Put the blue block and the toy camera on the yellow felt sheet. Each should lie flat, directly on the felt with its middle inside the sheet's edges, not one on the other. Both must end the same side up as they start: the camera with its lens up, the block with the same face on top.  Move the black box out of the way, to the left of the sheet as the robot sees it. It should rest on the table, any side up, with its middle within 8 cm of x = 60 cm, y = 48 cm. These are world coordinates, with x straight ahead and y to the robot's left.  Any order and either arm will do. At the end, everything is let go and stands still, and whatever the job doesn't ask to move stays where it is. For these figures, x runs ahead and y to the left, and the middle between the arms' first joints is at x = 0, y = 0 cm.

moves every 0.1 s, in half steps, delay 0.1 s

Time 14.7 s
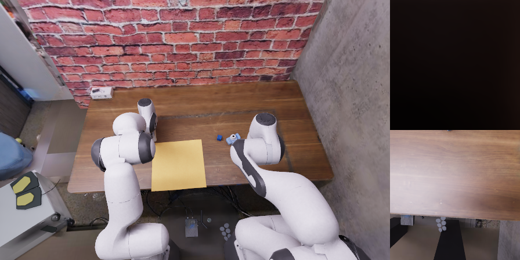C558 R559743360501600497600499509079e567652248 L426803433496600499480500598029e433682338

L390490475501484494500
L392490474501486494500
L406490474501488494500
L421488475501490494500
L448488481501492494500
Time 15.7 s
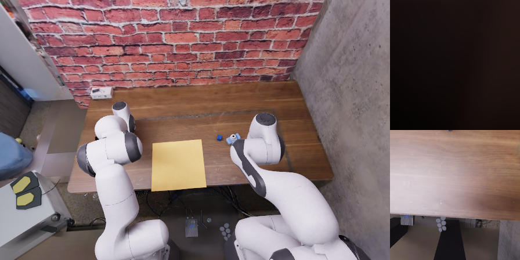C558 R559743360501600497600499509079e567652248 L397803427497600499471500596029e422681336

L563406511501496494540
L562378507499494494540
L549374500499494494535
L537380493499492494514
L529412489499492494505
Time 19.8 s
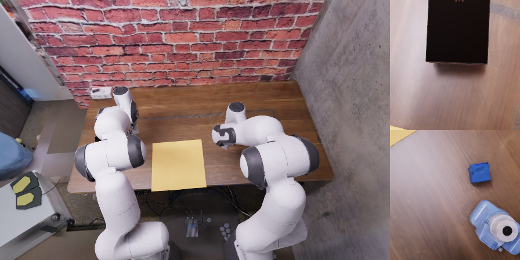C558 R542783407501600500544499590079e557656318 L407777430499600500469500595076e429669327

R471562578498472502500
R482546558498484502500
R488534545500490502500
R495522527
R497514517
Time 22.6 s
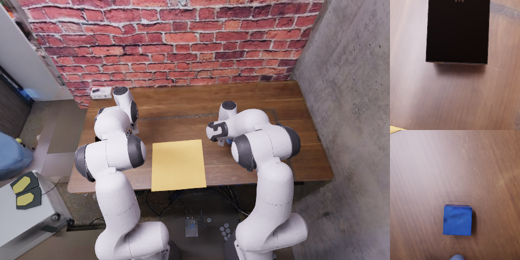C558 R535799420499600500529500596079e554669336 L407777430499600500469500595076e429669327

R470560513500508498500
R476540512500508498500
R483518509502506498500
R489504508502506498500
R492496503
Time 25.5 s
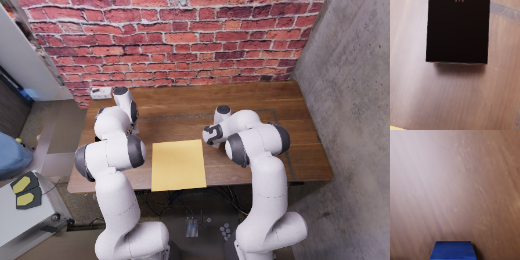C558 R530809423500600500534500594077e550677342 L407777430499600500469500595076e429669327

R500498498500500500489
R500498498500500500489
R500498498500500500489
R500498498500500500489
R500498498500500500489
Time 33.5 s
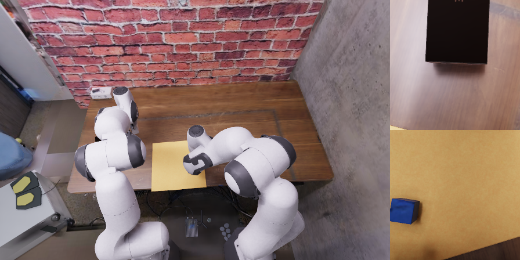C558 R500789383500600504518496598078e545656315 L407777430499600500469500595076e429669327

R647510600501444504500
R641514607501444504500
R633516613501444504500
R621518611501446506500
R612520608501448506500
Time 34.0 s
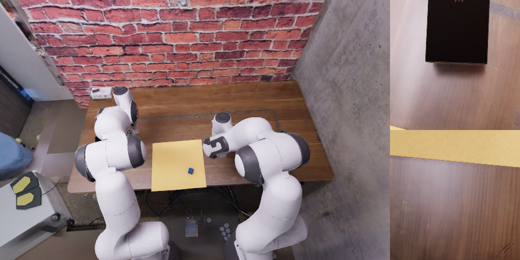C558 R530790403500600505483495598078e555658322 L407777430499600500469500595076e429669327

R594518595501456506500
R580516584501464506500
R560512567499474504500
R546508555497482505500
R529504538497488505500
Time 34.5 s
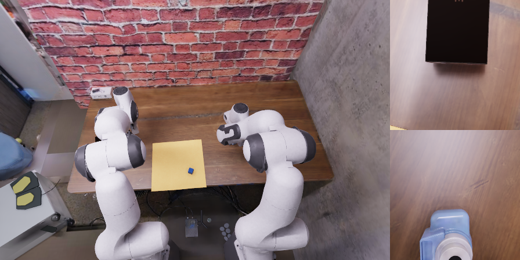C558 R549793420499600508461492592078e563664331 L407777430499600500469500595076e429669327

R519500527497492505500
R506498513497494505500
R501496506497494505500
R498496500497494505500
R498496498497496505500
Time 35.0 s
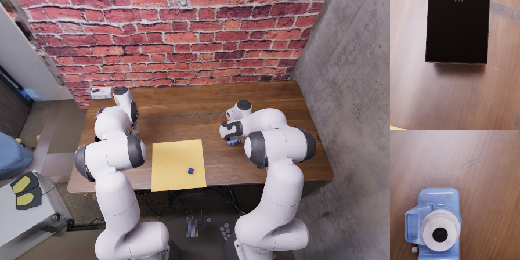C558 R553794424499600508458492591078e565667334 L407777430499600500469500595076e429669327

R500496498495496505500
R500496498495496505500
R500496498497496505500
R500496498497496505500
R500496498497496505500
R500496498497496505500
R500496498497496505500
R500496498497496505500
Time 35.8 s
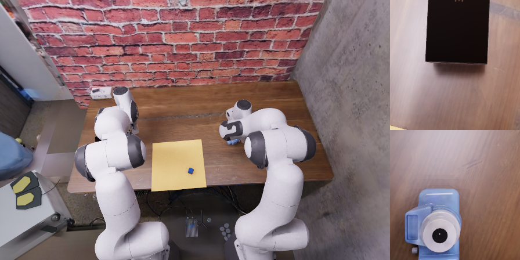C558 R553794424499600508458492590078e565667334 L407777430499600500469500595076e429669327

R500496500497498505500
hold
hold
hold
R496500499
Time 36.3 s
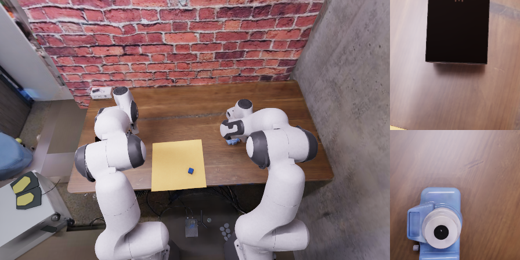C558 R553794424498600507457493590078e566667334 L407777430499600500469500595076e429669327

hold
hold
hold
hold
R499510496
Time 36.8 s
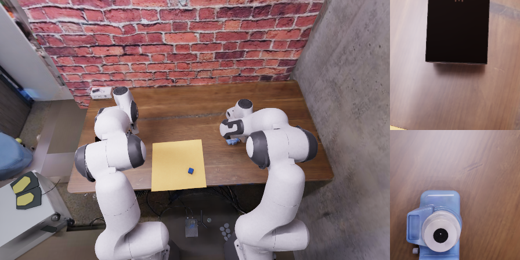C558 R553794424496600506457493590078e566667334 L407777430499600500469500595076e429669327

R497518492498498498500
R493542483495498497500
R487564474491496495500
R485572472491496493500
R485572474490496492500
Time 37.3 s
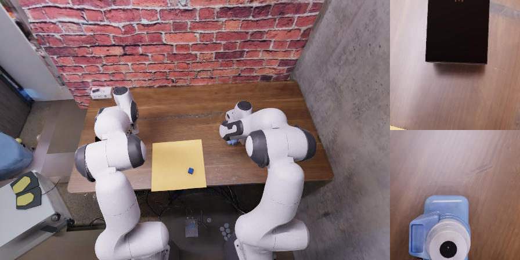C558 R552799421496600502457496590078e566668336 L407777430499600500469500595076e429669327

R489554484496496490500
R495536495501498492500
R500518502505500491500
R505506505505500491500
R505500505505500491500
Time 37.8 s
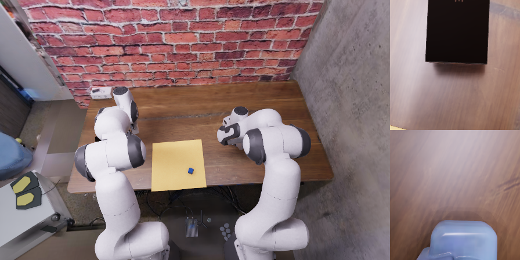C558 R549808418496600497455501589078e565673340 L407777430499600500469500595076e429669327

R505500505505500491500
R505500505505500491500
R505500503505500491500
R505500503505500491500
R505502503505500491500
R505502503505500491500
R505502503505500493500
R503502504505502493500
R503502504505502493500
R503502504505502493500
R503502504505500493500
R503502504505500493494
R502502502503500493494
R502502502503502493489
R504502501503502493489
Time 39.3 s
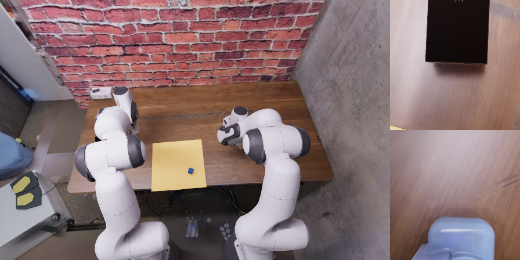C558 R550807418497600498455500589068e565673340 L407777430499600500469500595076e429669327

R504502501503502493494
R502502502503500493489
R502502502503500493489
R502502502503500495489
R502502502503502495494
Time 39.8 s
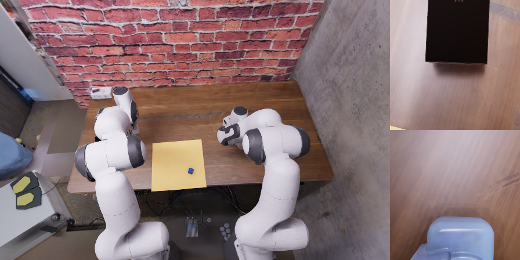C558 R550808418497600498455500589054e564673340 L407777430499600500469500595076e429669327

R502502502503502495494
R502488502503502495494
R502476502503500495504
R491446497503500495500
R483418493
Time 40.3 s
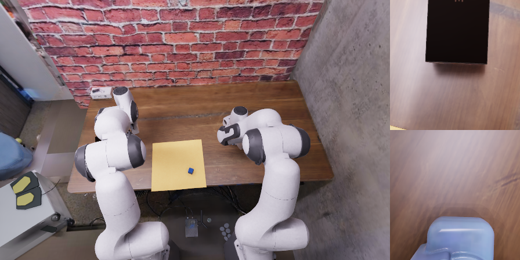C558 R550807419497600499455500589054e564672340 L407777430499600500469500595076e429669327

R450406478
R423406465
R385428445
R359454427
R343474418
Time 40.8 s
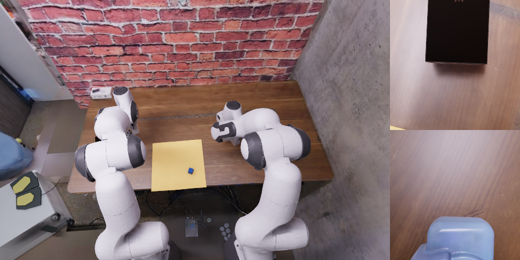C558 R537795418497600500454499589054e560667335 L407777430499600500469500595076e429669327

R339486414499502494500
R342488420501502494500
R346486423501502494500
R356492432503502493500
R366498440503502493500
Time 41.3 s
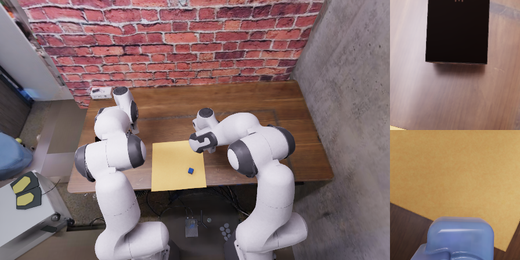C558 R503794405497600498455500589054e548666331 L407777430499600500469500595076e429669327

R388518455503502493500
R407540470
R441562486
R467576498
R489568508
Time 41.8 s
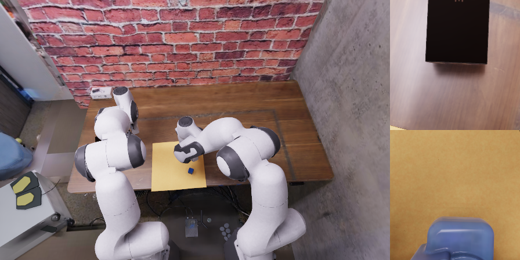C558 R482799395499600498455501589054e540669331 L407777430499600500469500595076e429669327

R498554513
R500530514
R500510512506500497500
R497498509506500497500
R499498506506500497500
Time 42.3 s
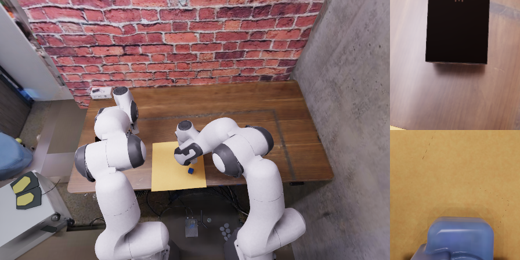C558 R482807396498600497455502589054e537674335 L407777430499600500469500595076e429669327

R501500504506500497500
R500500502506500497500
R500500502506500497500
R500500502506500497525
R500500502506500497525
R500500502506500497518
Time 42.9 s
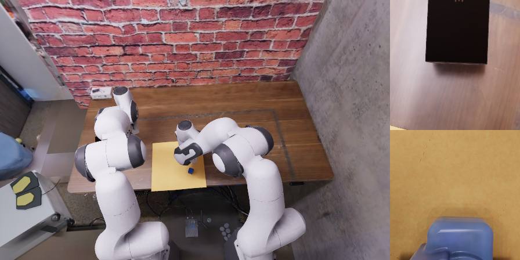C558 R482807396498600497455502589069e537674335 L407777430499600500469500595076e429669327

hold
hold
hold
R502488500
R504474499
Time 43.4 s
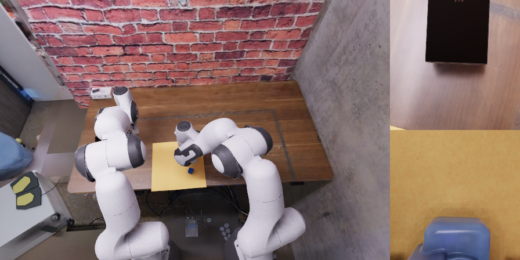C558 R481807397500600500455500589078e536674335 L407777430499600500469500595076e429669327

R504438499
R504402499
R517372503
R531354501
R543366501
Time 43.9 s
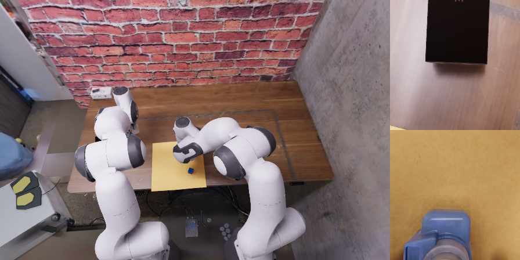C558 R481797399500600502455498589078e538670331 L407777430499600500469500595076e429669327

R550388497492500501500
R547424488492498503500
R535452482490498504500
R522476476490498504500
R514488473490496504500
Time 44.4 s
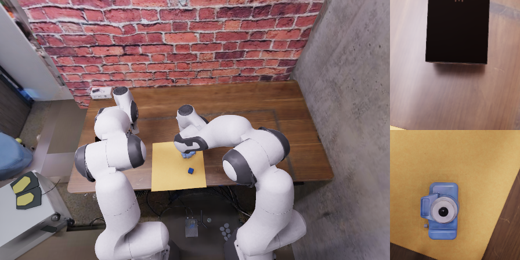C558 R487780403502600503456498590078e544662324 L407777430499600500469500595076e429669327

R509492472491496506500
R508490474491496506500
R508490476493498505500
R510488478493498505500
R510488478493498505500
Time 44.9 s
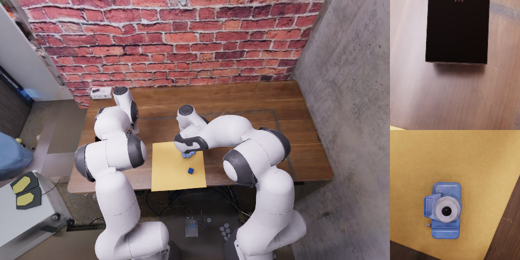C558 R487780403502600503456498590078e544662324 L407777430499600500469500595076e429669327

R510488478493498505500
R508488478493498505500
R508488478493498505500
R509488480494498503500
R509490482494498503500
R507490483494498503500
R507490483494498503500
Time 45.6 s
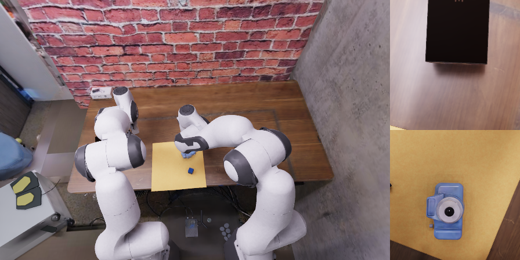C558 R487780402501600502456499590078e545661323 L407777430499600500469500595076e429669327

R507490484494498503500
R507490484494498503500
R505490485494498503500
R505490485494498503500
R505490485494498503500
R505490485494498503500
R505490485494498503500
R508490486
R507492491
R505496493
R501498496
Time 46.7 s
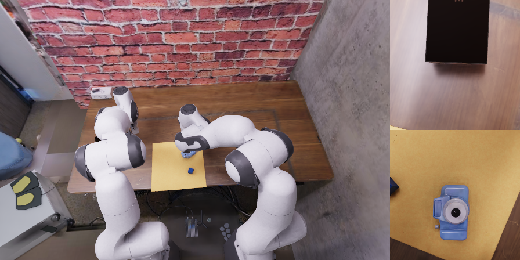C558 R488779400500600500455500589078e546660322 L407777430499600500469500595076e429669327

hold
hold
hold
hold
hold
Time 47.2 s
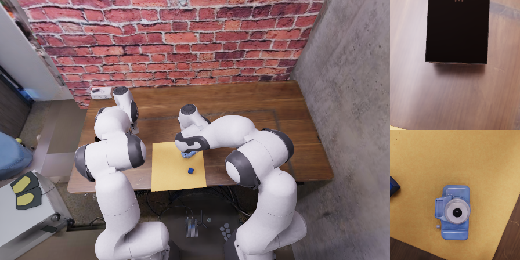C558 R488778400500600499455500589078e546660322 L407777430499600500469500595076e429669327

hold
hold
hold
hold
hold
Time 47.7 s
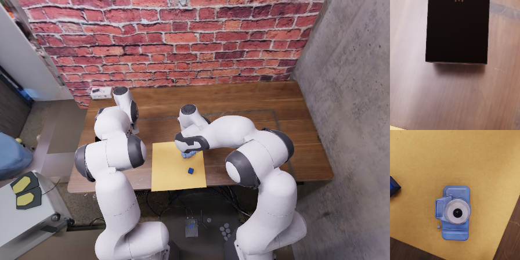C558 R488778400500600499455501589078e546660322 L407777430499600500469500595076e429669327

hold
hold
hold
hold
hold
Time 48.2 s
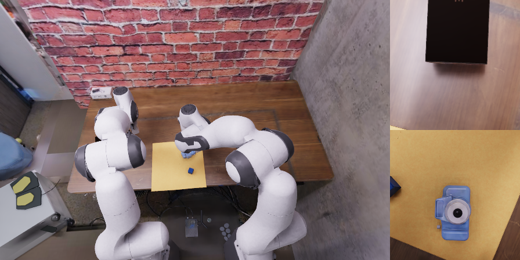C558 R488778400500600499455501589078e546660322 L407777430499600500469500595076e429669327

done
